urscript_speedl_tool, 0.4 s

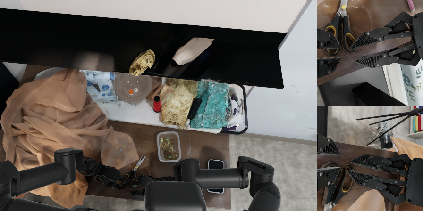R -90 1249 217, -71 71 3, 3 0 100, 24. L -141 1253 228, 55 81 -20, -36 1 -93, 18. Camera 1281, 2 89 46, 100 -2 0

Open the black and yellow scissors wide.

speedl(in_tool([-0.013, 0.000, 0.015, 0.00, 0.00, 0.00]), a=5) # right
rq_move(197) # right
speedl(in_tool([-0.011, 0.000, 0.016, 0.00, 0.00, 0.00]), a=5) # left
rq_move(212) # left
